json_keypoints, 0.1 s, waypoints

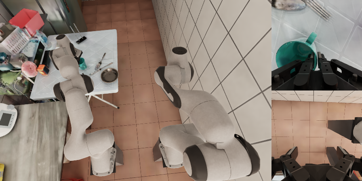R 319 -245 307, -5 -1 -100, -100 -3 5, 85. L 757 468 95, 1 -3 -100, -94 34 -2, 8. Camera -146 4 1164, 48 -3 -88, -10 -100 -2
{"right": {"points": [325.3, -243.2, 426.7, 371.7, -243.5, 304.2, 266.9, -246.2, 309.5]}, "left": {"points": [756.0, 472.2, 214.9, 743.6, 473.1, 94.7, 770.2, 463.4, 95.3]}}

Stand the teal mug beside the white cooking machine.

{"left": {"points": [755.4, 470.9, 214.3, 748.0, 470.7, 94.1, 767.0, 463.7, 94.6]}}
